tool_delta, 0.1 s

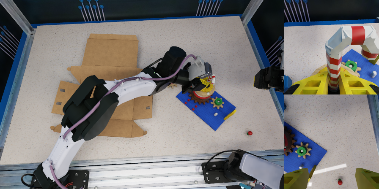R 405 504 269, 6 94 33, 98 0 -19, 55. L 236 586 326, 95 31 -2, -2 0 -100, 12. Camera 696, -1 91 42, 100 1 0

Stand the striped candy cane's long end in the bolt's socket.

R500500500500500500501 L500500500500500500493
